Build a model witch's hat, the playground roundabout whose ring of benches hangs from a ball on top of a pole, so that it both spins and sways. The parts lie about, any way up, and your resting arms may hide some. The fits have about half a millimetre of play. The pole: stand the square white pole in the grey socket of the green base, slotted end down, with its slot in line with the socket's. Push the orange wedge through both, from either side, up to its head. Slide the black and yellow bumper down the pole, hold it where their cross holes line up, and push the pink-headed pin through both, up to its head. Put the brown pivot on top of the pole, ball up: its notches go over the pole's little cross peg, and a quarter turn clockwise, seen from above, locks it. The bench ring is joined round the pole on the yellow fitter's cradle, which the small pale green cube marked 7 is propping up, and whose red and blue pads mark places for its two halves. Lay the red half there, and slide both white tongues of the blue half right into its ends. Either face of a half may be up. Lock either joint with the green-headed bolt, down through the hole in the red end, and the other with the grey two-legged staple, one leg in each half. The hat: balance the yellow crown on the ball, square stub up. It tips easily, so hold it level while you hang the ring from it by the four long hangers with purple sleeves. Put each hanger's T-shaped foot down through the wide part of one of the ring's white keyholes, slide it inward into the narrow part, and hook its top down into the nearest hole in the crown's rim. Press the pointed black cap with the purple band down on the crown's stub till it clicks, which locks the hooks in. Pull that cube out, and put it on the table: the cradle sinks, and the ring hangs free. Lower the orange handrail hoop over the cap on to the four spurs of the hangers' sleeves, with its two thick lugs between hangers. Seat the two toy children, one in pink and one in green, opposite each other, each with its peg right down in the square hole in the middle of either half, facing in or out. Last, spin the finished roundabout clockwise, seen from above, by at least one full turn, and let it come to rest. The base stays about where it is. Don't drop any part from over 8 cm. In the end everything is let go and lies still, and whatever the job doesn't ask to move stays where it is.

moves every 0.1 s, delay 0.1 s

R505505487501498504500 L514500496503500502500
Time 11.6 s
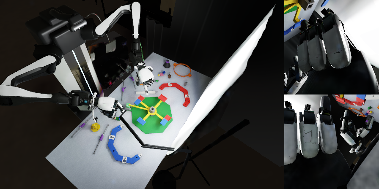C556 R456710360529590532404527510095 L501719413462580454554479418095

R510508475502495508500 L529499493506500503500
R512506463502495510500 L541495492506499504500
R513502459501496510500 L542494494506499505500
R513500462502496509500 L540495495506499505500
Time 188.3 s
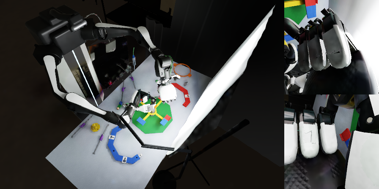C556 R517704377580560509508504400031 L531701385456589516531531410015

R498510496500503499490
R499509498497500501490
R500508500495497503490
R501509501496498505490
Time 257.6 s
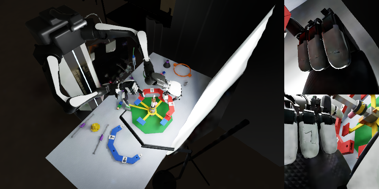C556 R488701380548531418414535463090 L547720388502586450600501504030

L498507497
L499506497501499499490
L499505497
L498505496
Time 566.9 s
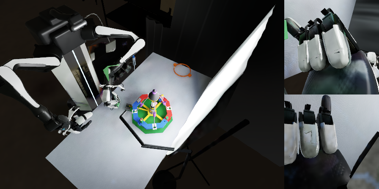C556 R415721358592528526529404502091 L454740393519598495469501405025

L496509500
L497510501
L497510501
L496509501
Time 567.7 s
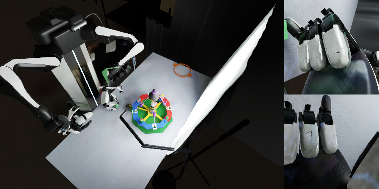C556 R415721358592528526529404502091 L451745393519598495469501405025

L500502501
L500502501
L500502501
hold
L500504500
L499507500
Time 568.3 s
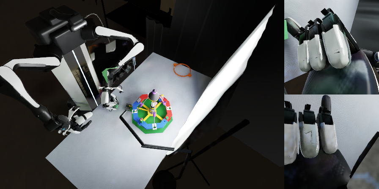C556 R415721358592528526529404502091 L451746393519598495469501405025

L499507501
L499507501
L499509501501501501490
L500500500500500500490
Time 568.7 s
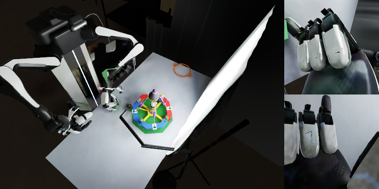C556 R415721358592528526529404502091 L451747392520598493468500405025

L500500500500500500490
hold
hold
hold
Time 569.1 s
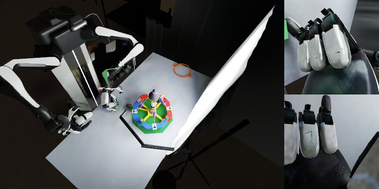C556 R415721358592528526529404502091 L451747392520598492468499405025

L499501501500500500522
L499501501500500500522
L499501501501500500518
L500500500500500500510
L504487499499500500505
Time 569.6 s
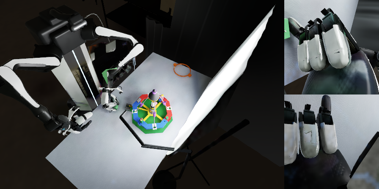C556 R415721358592528526529404502091 L451748392520598493468500405034

L508473499
L518473498498500500486
L531480497497499500486
L540488499498498500479
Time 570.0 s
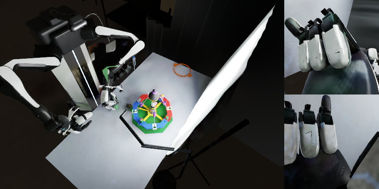C556 R415721358592528526529404502091 L453741391518598491466497406032

L543490500499498499484
L540490499498499498491
L529493500
L524494501499499498488
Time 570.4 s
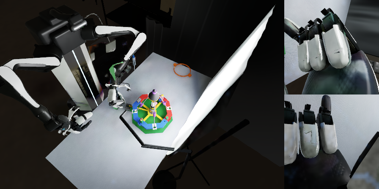C556 R415721358592528526529404502091 L465738391517598489468495405014

L520495500499499499488
L519494499499499499494
L518495500
L515496500
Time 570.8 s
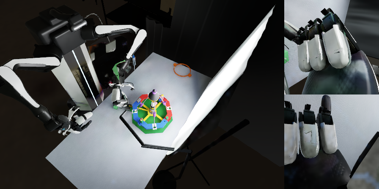C556 R415721358592528526529404502091 L471736391517598489468494405000

L512496500
L511496499
L510496499
L511497500
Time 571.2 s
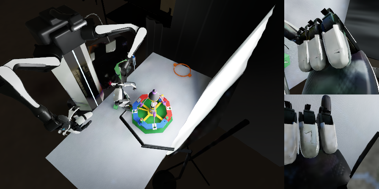C556 R415721358592528526529404502091 L475735390517598489469495405000

L508497500
L506498500
L503498500
L502499500
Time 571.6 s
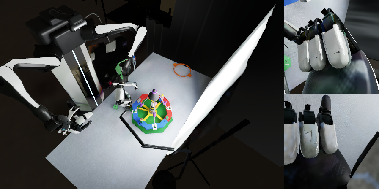C556 R415721358592528526529404502091 L477735390517598489469495405000

L502499500
L502499499
hold
L500502500499500500500
L498505500
L497507500
L496509500500500501500
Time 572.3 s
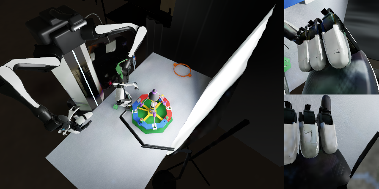C556 R415721358592528526529404502091 L478735390518598487469493405000

L496508499
L498507500
L499506500
L499505500
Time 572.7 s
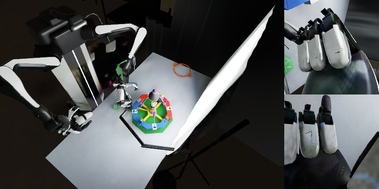C556 R415721358592528526529404502091 L477737390517598487469493405000

L498505500
L499506500
L499506500
L499506500
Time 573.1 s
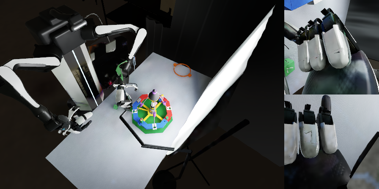C556 R415721358592528526529404502091 L478739390517598487469493405000

L498506500
L498506500
L498505501
L499503501
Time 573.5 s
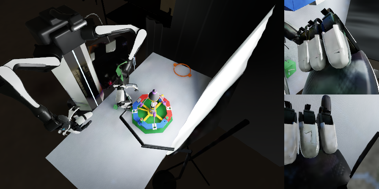C556 R415721358592528526529404502091 L478740390518597487469493405000

L499502501
L499502500
hold
hold
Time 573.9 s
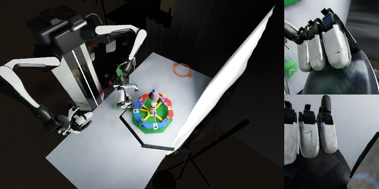C556 R415721358592528526529404502091 L478741390518598487469493405000

hold
hold
hold
hold
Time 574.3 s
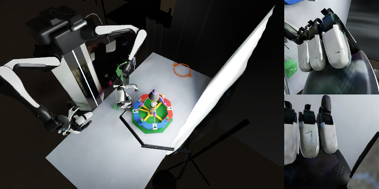C556 R415721358592528526529404502091 L477741390517598487469493405000

hold
hold
hold
hold
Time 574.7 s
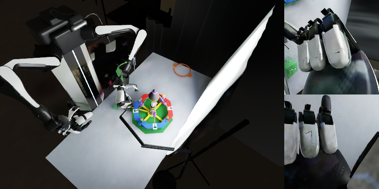C556 R415721358592528526529404502091 L477741390517598487469493405000

hold
hold
hold
hold
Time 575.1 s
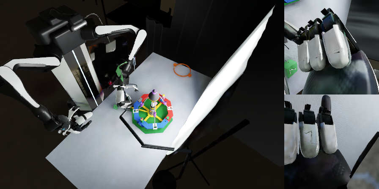C556 R415721358592528526529404502091 L477741390517598487469493405000

hold
hold
hold
hold
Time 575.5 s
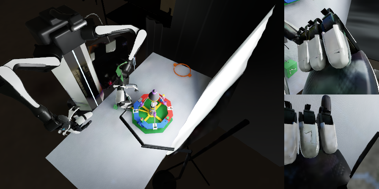C556 R415721358592528526529404502091 L477741390517598487469493405000

hold
hold
hold
hold
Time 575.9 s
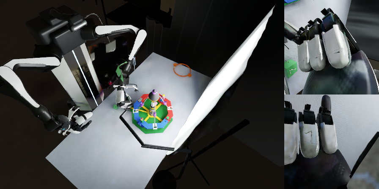C556 R415721358592528526529404502091 L477741390517598487469493405000

hold
hold
hold
hold
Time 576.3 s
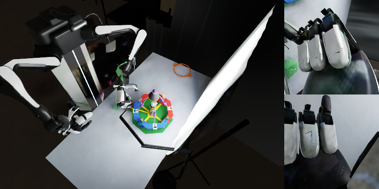C556 R415721358592528526529404502091 L477741390517598487469493405000

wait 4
L502485502500499500514
L504469503500499500505
L507462514496492502508
L516463525494485504508
L519470534495481504512
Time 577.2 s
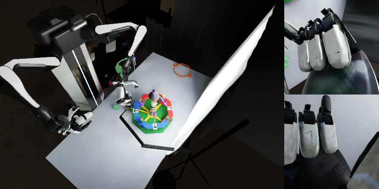C556 R415721358592528526529404502091 L478731392516598486475490404001

L519472535495481503512
L519476534495481503514
L520479533496481502512
L514488522498487501509
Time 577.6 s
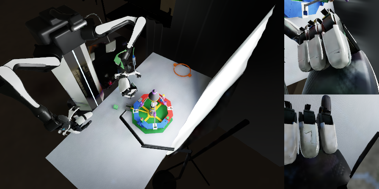C556 R415721358592528526529404502091 L485722405514598483501483402010

L514491521498487501510
L518492526497484502509
L522494530497481502511
L527495532497480500510
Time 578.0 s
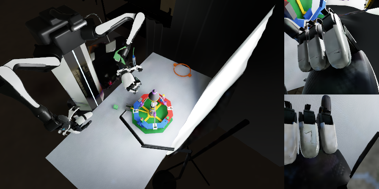C556 R415721358592528526529404502091 L491719413514597482521479404017

L527500531497480501511
L527503530497481501509
L519502520499488500508
L519503521499488500509
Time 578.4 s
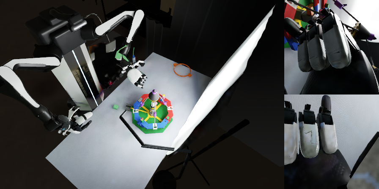C556 R415721358592528526529404502091 L500720424516597482545476414023

L521506525497484502508
L517505521499488501507
L518503522499488501509
L518505526497485503508
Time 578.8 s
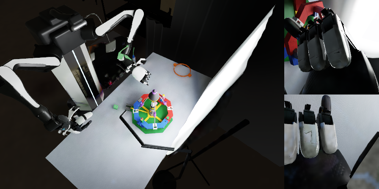C556 R415721358592528526529404502091 L507722431516597481560476423027

L515504522499488502507
L517501524500488501508
L518501528498485503508
L515500523499488502507
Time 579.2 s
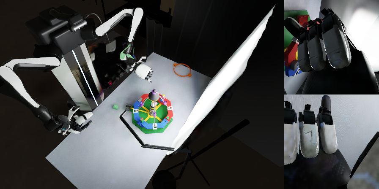C556 R415721358592528526529404502091 L512724440513597481573477436031

L517498525500488501508
L517498529498485502508
L514498524499488501507
L517494524500488500508
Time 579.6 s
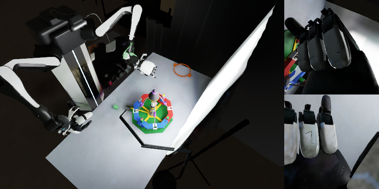C556 R415721358592528526529404502091 L517725449513597481585480451035

L519494528498486502508
L516495524498488501507
L520492525499488499509
L521493528499485501508
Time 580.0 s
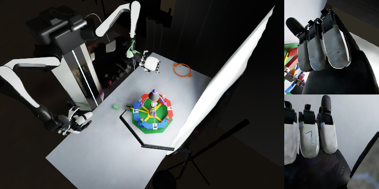C556 R415721358592528526529404502091 L523723458514597481592480466039

L518494525499488501507
L523493524498487500509
L525495527499485500508
L522495523499487500507
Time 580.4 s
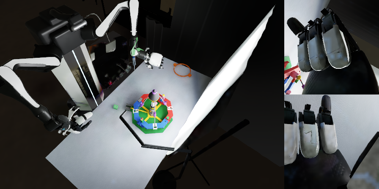C556 R415721358592528526529404502091 L530723467514597482597483483044

L523498522498487500509
L525503525497485502508
L519503519498489501507
L521503519498489500510
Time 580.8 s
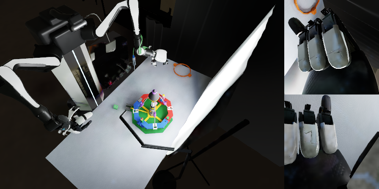C556 R415721358592528526529404502091 L539723476516597482599484502048

L524506522497485501509
L520505518498488501507
L522506518498488500508
L523510521497485500507
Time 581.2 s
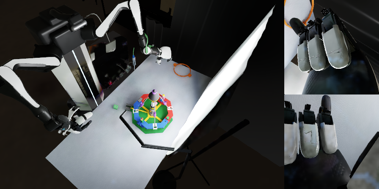C556 R415721358592528526529404502091 L547724484519597482597485520053

L518509516498488500506
L517508514498489500505
L516510514497488500505
L516511515498489500505
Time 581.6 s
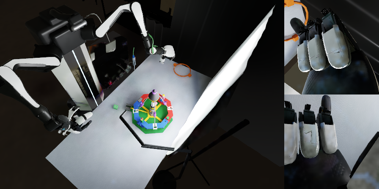C556 R415721358592528526529404502091 L553727490521596482592487537055

L511507509499494500505
L508506507499495500500
L507506508499494500500
L507507508499494500500
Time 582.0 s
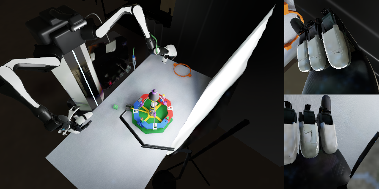C556 R415721358592528526529404502091 L558730494523596482588487546055

L506505506499495500500
L505505505499496500500
L504505505499496500500
L504504505500496500500
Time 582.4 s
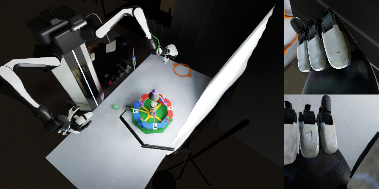C556 R415721358592528526529404502091 L560732497525595483584488552055

L504504505499496500500
L503503503499497500500
L501502501
hold
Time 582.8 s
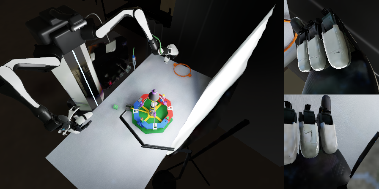C556 R415721358592528526529404502091 L562733498526595483582488556055

hold
hold
hold
hold
L510508502499497502491
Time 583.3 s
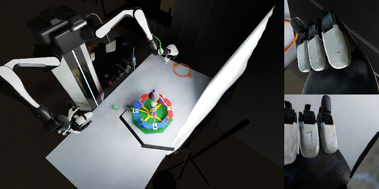C556 R415721358592528526529404502091 L561733498525595483582488556056

L519515505497495504491
L528519502494494503487
L528518500494495502488
L522513498496497500493
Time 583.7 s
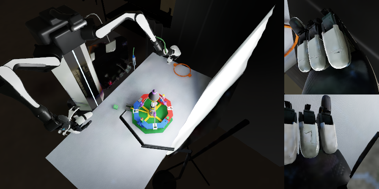C556 R415721358592528526529404502091 L568738500522596480578495562047

L517512497496498500492
L514512498496499500494
L513512498497499500495
L509508499
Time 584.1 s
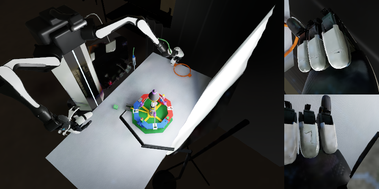C556 R415721358592528526529404502091 L574743499522595476576499565039

L505508498
L501509499
L499510499
L499510500499500500500
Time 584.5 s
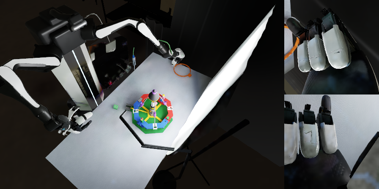C556 R415721358592528526529404502091 L576745498522594476576499565038

L500509500
L500508500
L500505500
L499503500
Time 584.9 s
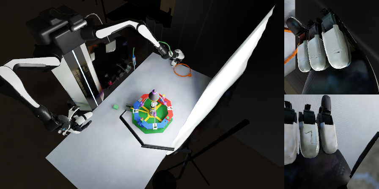C556 R415721358592528526529404502091 L576748499522594475576499565037

L498503499500500501464
L498503499500500501464
L499502499499500500479
L499501499500500500486
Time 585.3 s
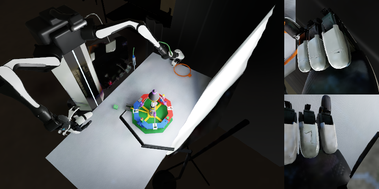C556 R415721358592528526529404502091 L576748499522594475576499565017

L499501499500501500486
L500501500500500500486
L500500500
hold
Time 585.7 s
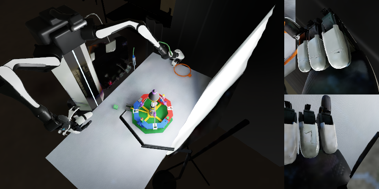C556 R415721358592528526529404502091 L576748499522594475576499565017

hold
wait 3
L500485498
L501470496500501500490
L498463482499506501490
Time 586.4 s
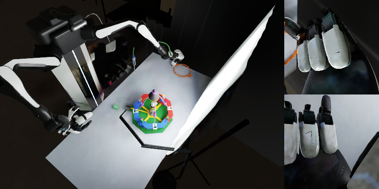C556 R415721358592528526529404502091 L575748497520595475576501565017

L499457472498509500490
L495456465497511500490
L490458462496512501490
L486458462495512501490
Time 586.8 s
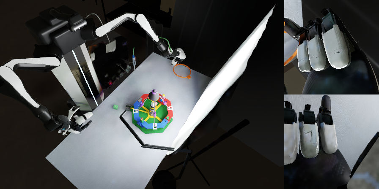C556 R415721358592528526529404502091 L572734485514595471585504553017

L484458464494512500490
L482460464494513500490
L480462463494514500490
L479465461493515499490
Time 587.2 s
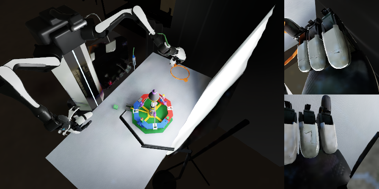C556 R415721358592528526529404502091 L566719470505594465594508534017

L479467460492515499490
L479466460493516498490
L479465460494517497490
L478463459495518497490
